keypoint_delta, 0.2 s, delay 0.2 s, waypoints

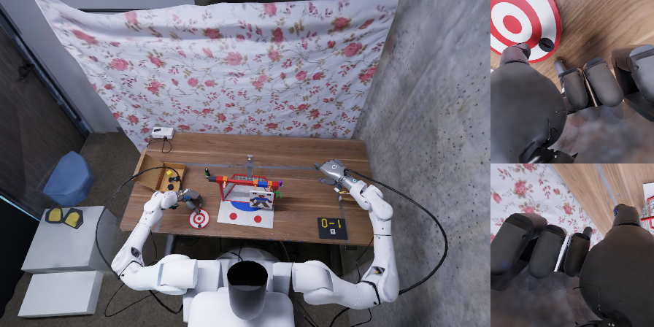R 348 1105 692, -12 90 41, 25 43 -87, 42, tips -43 -135 237, -42 -187 237, -13 -139 139, 5 -144 129, 24 -149 124. L -282 1399 647, 19 91 -36, 6 36 93, 40, tips -59 143 226, -58 191 226, -25 148 130, -6 152 122, 13 163 111. Camera 1426, -1 82 57, 100 1 0

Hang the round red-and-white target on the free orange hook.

R500500500499497504502501496t500499500i500500500 L500510496500501505499498496t500500500i500500500m500500500
